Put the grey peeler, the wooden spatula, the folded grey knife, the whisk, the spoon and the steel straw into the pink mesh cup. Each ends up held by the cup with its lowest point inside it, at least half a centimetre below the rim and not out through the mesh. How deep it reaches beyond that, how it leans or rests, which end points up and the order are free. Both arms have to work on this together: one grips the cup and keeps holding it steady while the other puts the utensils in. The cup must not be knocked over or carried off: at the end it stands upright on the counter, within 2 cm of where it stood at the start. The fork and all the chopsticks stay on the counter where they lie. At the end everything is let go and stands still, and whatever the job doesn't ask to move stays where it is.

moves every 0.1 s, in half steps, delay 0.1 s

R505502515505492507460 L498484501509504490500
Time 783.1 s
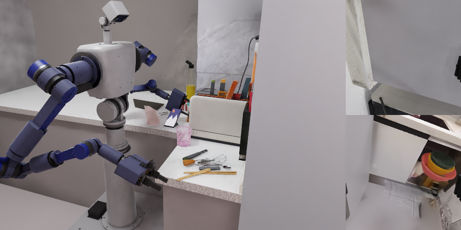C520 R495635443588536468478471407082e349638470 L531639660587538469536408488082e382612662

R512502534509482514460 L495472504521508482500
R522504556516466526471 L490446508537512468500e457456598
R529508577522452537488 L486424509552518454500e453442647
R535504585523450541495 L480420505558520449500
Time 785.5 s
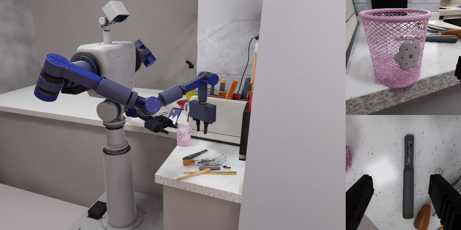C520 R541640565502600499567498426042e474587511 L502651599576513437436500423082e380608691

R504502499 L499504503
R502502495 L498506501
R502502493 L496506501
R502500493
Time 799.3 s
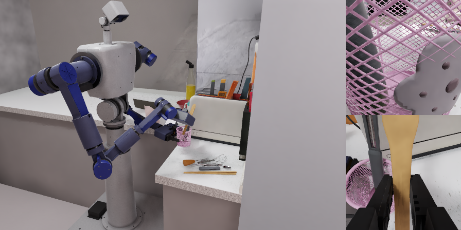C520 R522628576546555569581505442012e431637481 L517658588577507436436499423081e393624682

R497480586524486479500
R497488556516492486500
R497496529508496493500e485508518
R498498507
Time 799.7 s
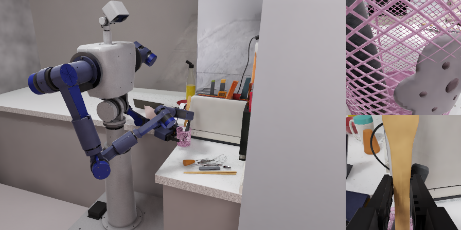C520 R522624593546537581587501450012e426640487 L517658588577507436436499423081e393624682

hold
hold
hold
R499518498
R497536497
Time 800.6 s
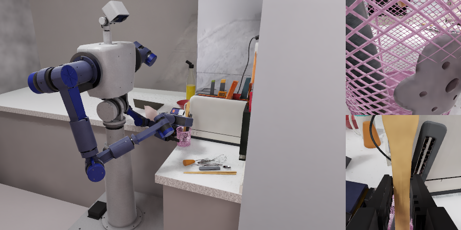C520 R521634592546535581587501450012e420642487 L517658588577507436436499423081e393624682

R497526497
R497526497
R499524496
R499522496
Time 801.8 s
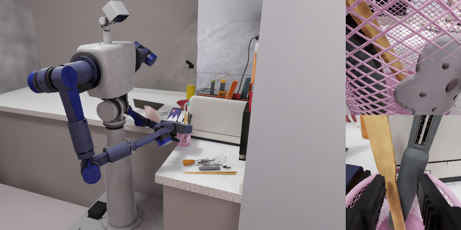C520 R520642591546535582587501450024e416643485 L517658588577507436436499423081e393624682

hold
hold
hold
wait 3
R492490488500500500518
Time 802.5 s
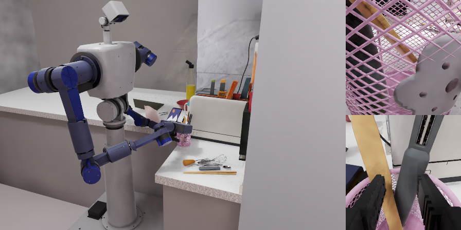C520 R520642591546535582587501450024e416643484 L517658588577507436436499423081e393624682

R485480476500500500518
R488474449487488492507
R491468429476474485500
R507474419465458479500
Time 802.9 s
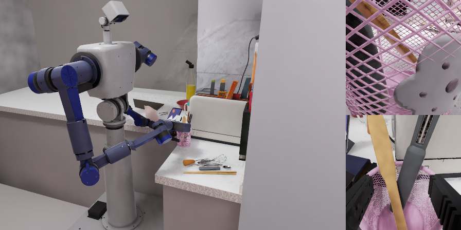C520 R517638584541539582590495457042e420640477 L517658588577507436436499423081e393624682

R521482416454446472500
R526486418449444471500
R531486421449444471500
R531490421449442471500
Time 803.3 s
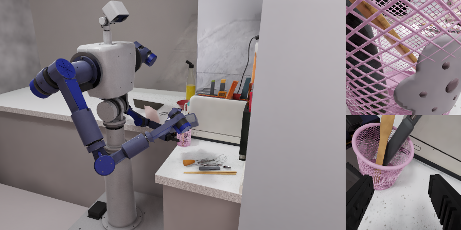C520 R521635567519560577595468502042e442624461 L517658588577507436436499423081e393624682

R531496421449442469500
R529508422449444471500e566418495
R528510424449444471500e556426501
R526518425451442471500
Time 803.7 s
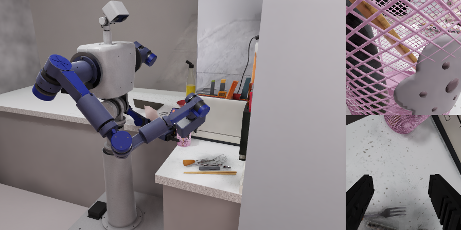C520 R527637548505586550568460561042e460603456 L517658588577507436436499423081e393624682

R528522424451444471500
R527528422449444471500
R526530425451444471500
R528536429455448474500
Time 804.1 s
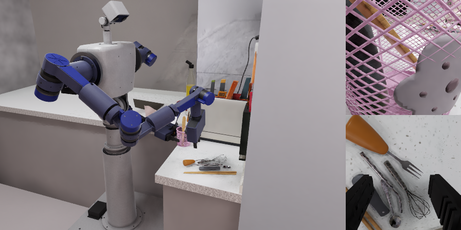C520 R531643533509597522531477592042e466592455 L517658588577507436436499423081e393624682

R528544430455452476500
R520546461473472484500
R512548485492490494500
R506526498e494520506
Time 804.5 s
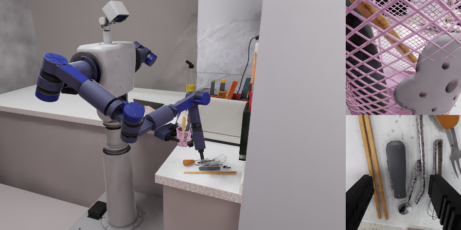C520 R537653522521598501501499600042e467588454 L517658588577507436436499423081e393624682

R502506499e498514505
hold
hold
hold
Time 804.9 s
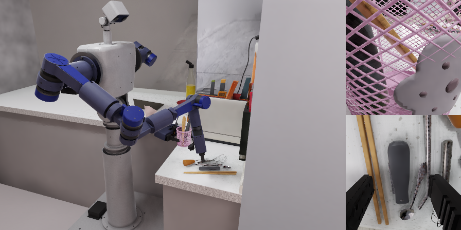C520 R537654521521598501501499600042e466590454 L517658588577507436436499423081e393624682

R499516498500500500489
R499532496498498501489
R501546497498498501494
R506556498
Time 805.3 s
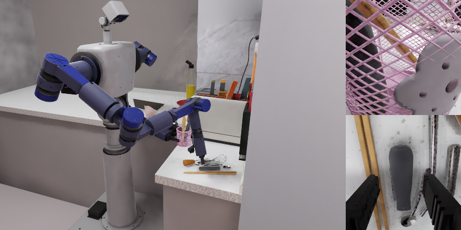C520 R537660521521598500500500600032e465592455 L517658588577507436436499423081e393624682

R504540499
R504520501
R504514501
R503512501
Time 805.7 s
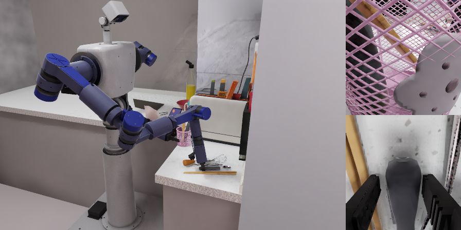C520 R538667520521598500500500600031e464595456 L517658588577507436436499423081e393624682

R500508500
hold
hold
hold
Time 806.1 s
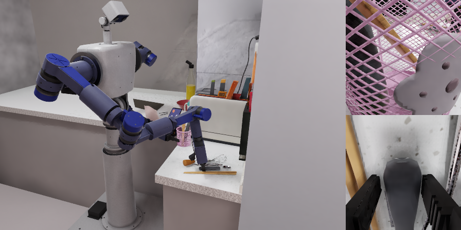C520 R538667521521598500499500600031e464595456 L517658588577507436436499423081e393624682

hold
R501494502500500500488
R503488501500500500488
R502492499500500500494
R500498500500500500495
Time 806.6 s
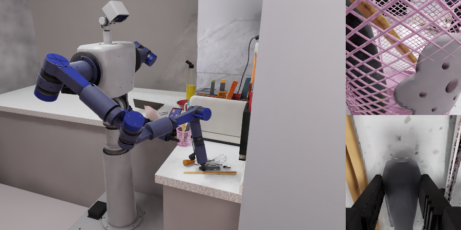C520 R538666520521598500499501600024e464595456 L517658588577507436436499423081e393624682

R500500500500500500495
R500500500500500500505
R500482500
R500464500
R494446524512510509500
R485436548520520520500
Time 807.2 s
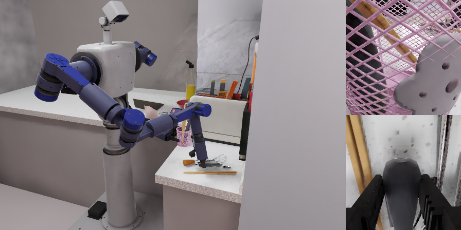C520 R538661522519598501500499600024e466593457 L517658588577507436436499423081e393624682

R479436571529530532500
R474438588537536538500
R473440590539536539500
R473444590538538540500
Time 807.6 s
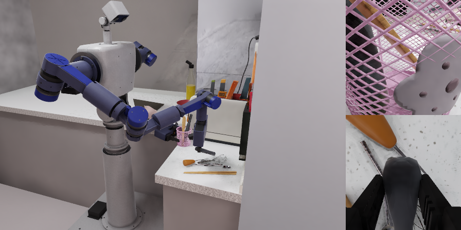C520 R533647537498598522527479594024e469592465 L517658588577507436436499423081e393624682

R472446593538538542500
R472448593540536541500e494538549
R474450592539538539500e485548548
R472450593538538542500
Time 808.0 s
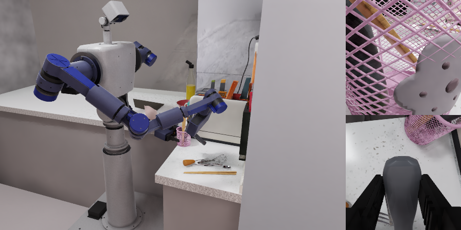C520 R527635557480583553561468573024e469598475 L517658588577507436436499423081e393624682

R472452593538536542500
R474454592540538541500
R473462590540538541500
R473470590539538539500
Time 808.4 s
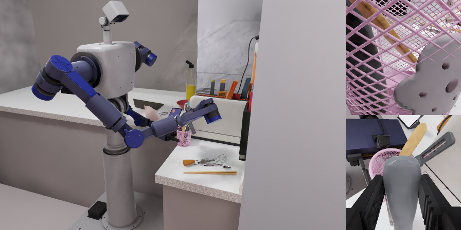C520 R522625577478556580588476541024e462610483 L517658588577507436436499423081e393624682

R481480566530528530500
R484492544520518520500
R493496522508508510500
R498500505e493506515
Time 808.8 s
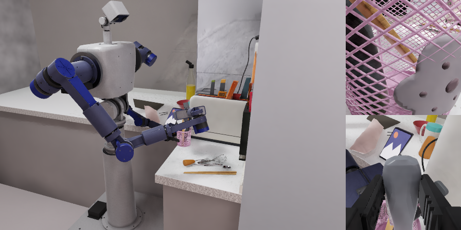C520 R518621590485535593597489520024e452623490 L517658588577507436436499423081e393624682

Re495504510
hold
hold
hold
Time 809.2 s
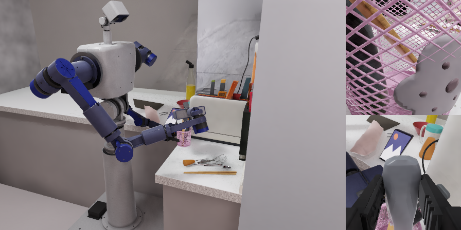C520 R518621590485535593597489520024e451623491 L517658588577507436436499423081e393624682

R502520499
R504538499
R503554497503502501500
R505562496
R504550499
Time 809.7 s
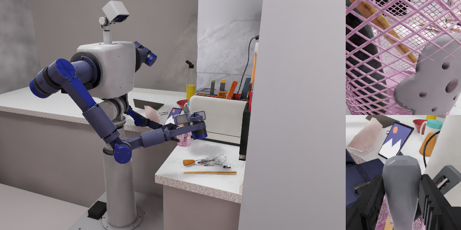C520 R519629590486533593597489519024e450625492 L517658588577507436436499423081e393624682

R502536499
R501530497
R501528497
R502526499
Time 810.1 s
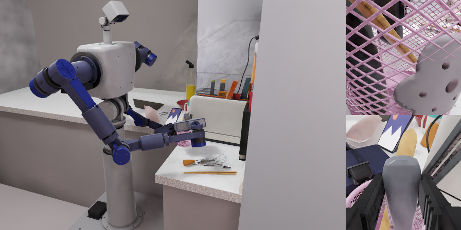C520 R519637590486533593598489519024e448626492 L517658588577507436436499423081e393624682

R502524499
R502514499
hold
hold
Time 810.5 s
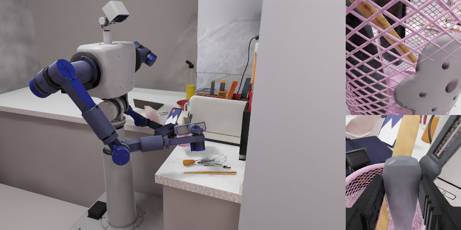C520 R520641589486533593598489519024e448626493 L517658588577507436436499423081e393624682

hold
hold
R500500500500500500514
R500500500500500500513
R500500500500500500505
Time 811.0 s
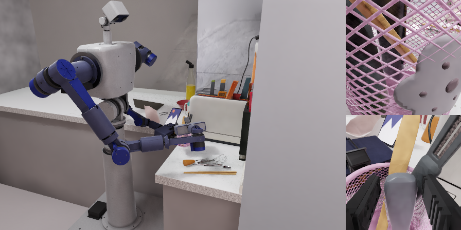C520 R520641589486533593598489519037e448626493 L517658588577507436436499423081e393624682

hold
hold
hold
R502490487
R503482473
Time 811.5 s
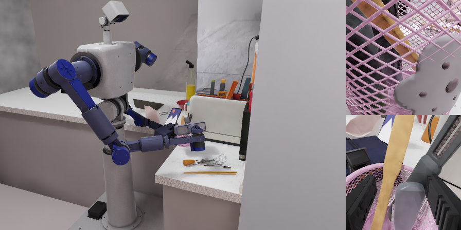C520 R520641589486533593597489519037e449625491 L517658588577507436436499423081e393624682

R509474448493490492500
R512468428485482482500
R516474420473468467500
R517484417466456457500
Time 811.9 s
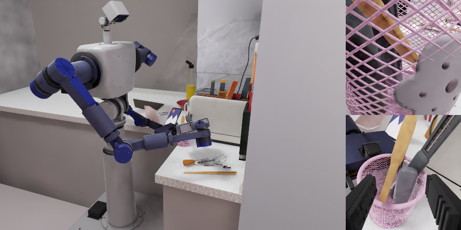C520 R521636577480542588593481530037e454620486 L517658588577507436436499423081e393624682

R520488419462452454500
R521490422460450453500
R519502423460450453500
R521506422459452451500
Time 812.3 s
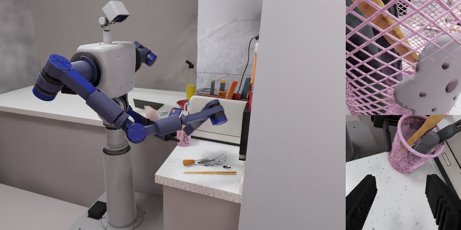C520 R525634560472573562564466569037e468602478 L517658588577507436436499423081e393624682

R519516423460452453500
R519524421462452452500
R517532424462452454500e495492462
R517538424462452454500e488500460
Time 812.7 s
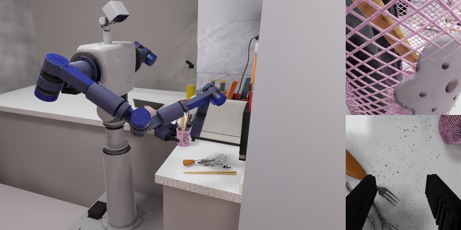C520 R528639544487595528520475595037e471592471 L517658588577507436436499423081e393624682

R519548429466458457500
R517554434467460461500
R512550462481478477500
R508548487494494494500
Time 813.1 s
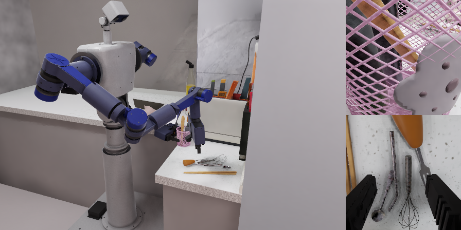C520 R532649530512599504485498599037e468593462 L517658588577507436436499423081e393624682

R503528497
R500506500
hold
hold
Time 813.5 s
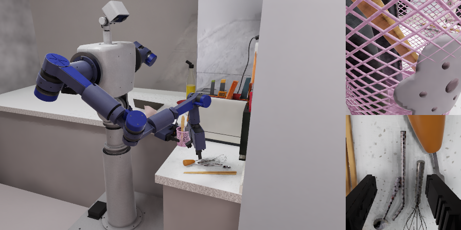C520 R533654528514599502484501599037e466595461 L517658588577507436436499423081e393624682

R497516499500500500480
R496532499502500499480
R497546499502500499490
R502554499
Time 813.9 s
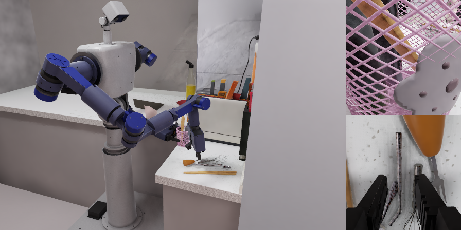C520 R533660529515599503484499599019e466597461 L517658588577507436436499423081e393624682

R500538500e500500500
R501520502e506490498
R502514499
R502512499
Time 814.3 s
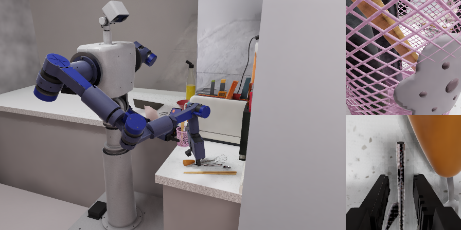C520 R533666528514599503483499599018e465598461 L517658588577507436436499423081e393624682

R500508500
hold
hold
hold
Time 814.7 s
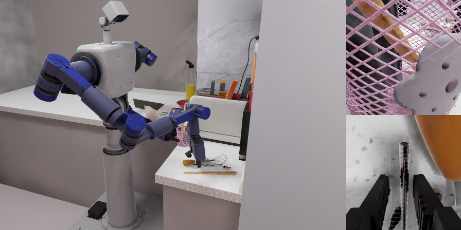C520 R533667528514599503484500599018e465598461 L517658588577507436436499423081e393624682

R500500500500500500488
R500498500500500500488
hold
hold
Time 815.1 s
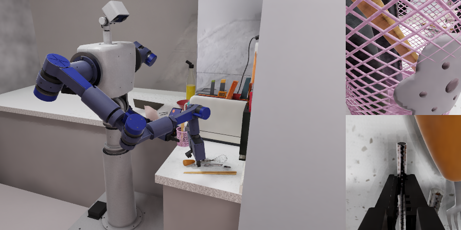C520 R533667528514599503484500599005e465598461 L517658588577507436436499423081e393624682

hold
hold
R500482500
R502464499
R496446518511514507500
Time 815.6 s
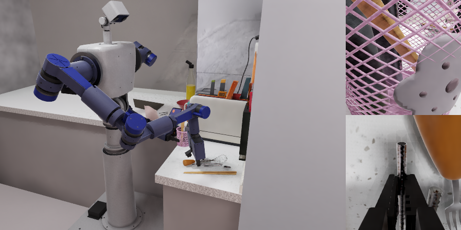C520 R533664528514599502483500599005e465597461 L517658588577507436436499423081e393624682

R490434538524526513500
R486430556536536519500
R483430566544546522500
R481434571547548524500
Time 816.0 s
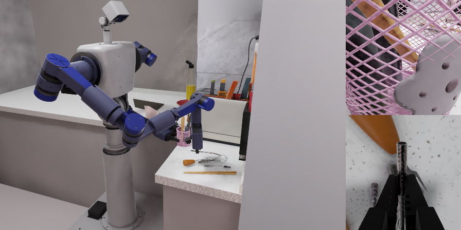C520 R531650537506598521508478597005e465597462 L517658588577507436436499423081e393624682

R481436573547548526500
R481438573547548526500
R481440571547550524500
R481440571549550523500
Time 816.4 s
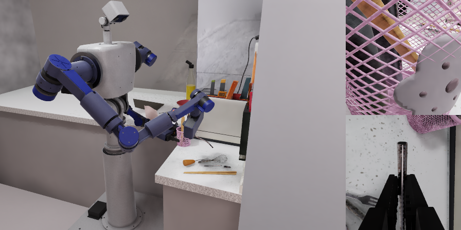C520 R527636554503585553548452573005e461606465 L517658588577507436436499423081e393624682

R481442573549550525500
R481444573547550526500
R481444573549550525500
R481446573549550525500
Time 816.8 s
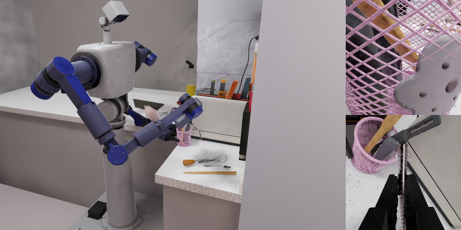C520 R523623569515561578579446527005e449621469 L517658588577507436436499423081e393624682

R479452573549550525500
R481460571549550525500e398578590
R479472571549550525500e382572610
R483486555536538519500
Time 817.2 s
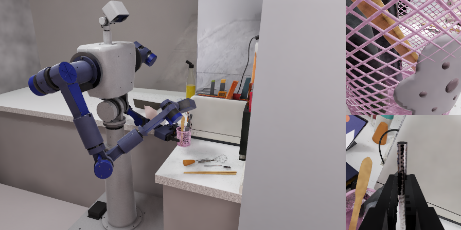C520 R520613584539535585589462475005e431637483 L517658588577507436436499423081e393624682

R488494536524526513500
R495498517511512507500
R498500505
hold
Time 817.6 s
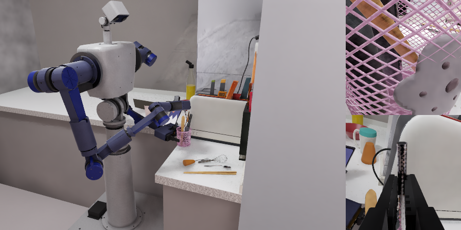C520 R518611591550526583586475456005e417643496 L517658588577507436436499423081e393624682

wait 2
R501520497
R501542496
R501560496
R502570493
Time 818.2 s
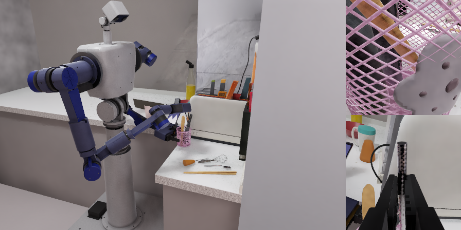C520 R519616590551525583586474455005e416643495 L517658588577507436436499423081e393624682

R502564493
R501552496
R501540496501502502500
R501532496
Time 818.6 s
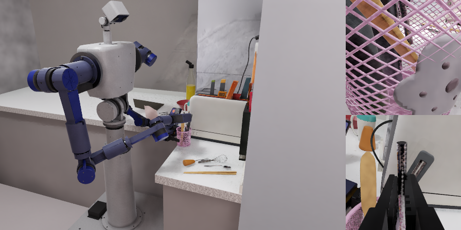C520 R519628589551525582586474455005e410645492 L517658588577507436436499423081e393624682

R499530498
R499528498
R499516498
hold
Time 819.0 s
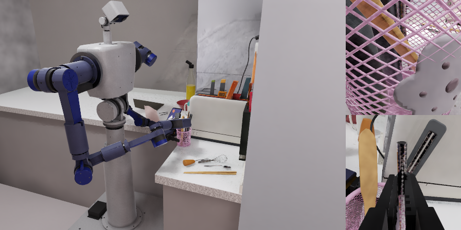C520 R519634588551525582585475455005e408645491 L517658588577507436436499423081e393624682

hold
hold
R500500500500500500519
R500500500500500500519
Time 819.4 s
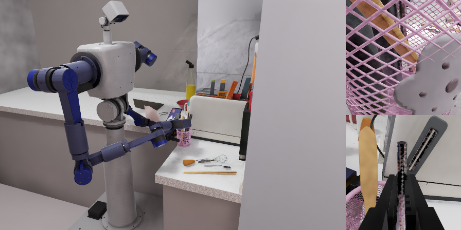C520 R519635588551525582586475455014e408646491 L517658588577507436436499423081e393624682

R500500500500500500509
hold
hold
hold
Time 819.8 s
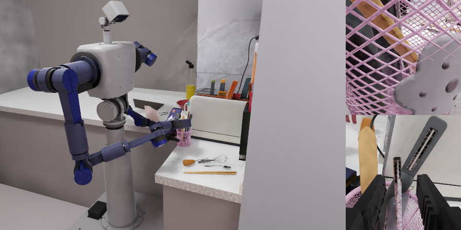C520 R519635588551525582586475455023e407646490 L517658588577507436436499423081e393624682

R493492487
R484482474
R496486448497514514500
R513492423493528528500
R536508417488540538500
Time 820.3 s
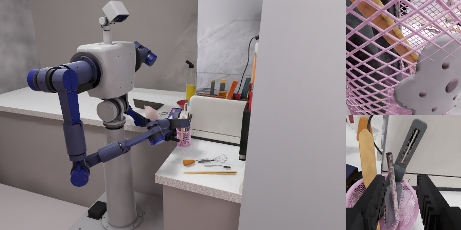C520 R518632580554531578584481449023e407646490 L517658588577507436436499423081e393624682

R554518419485548548500
R561522421484550550500
R562524423485552552500
R561520427487550552500
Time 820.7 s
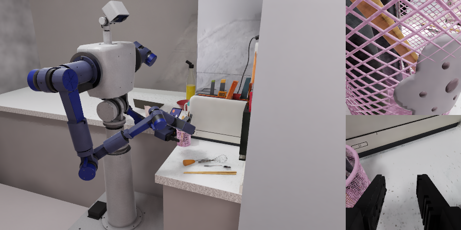C520 R529638562561560552563503423023e415643502 L517658588577507436436499423081e393624682

R562518429486550550500
R561520427484550550500
R562520425485548552500
R563514422486548550500
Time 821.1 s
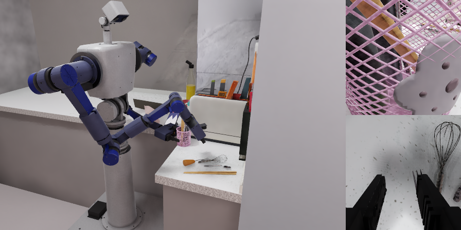C520 R542644545545586522526511404023e438630515 L517658588577507436436499423081e393624682

R566510423485548548500
R564516424487544547500
R562520425488542545500
R537534455494524525500
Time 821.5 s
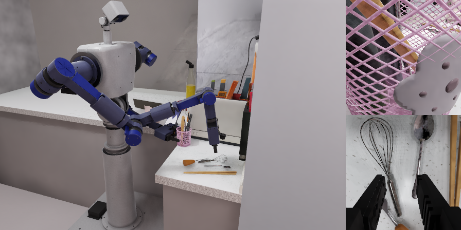C520 R555649528514599502487504401023e461608517 L517658588577507436436499423081e393624682

R518538485498506507500e521476476
R505528496e505500483
R499506496
hold
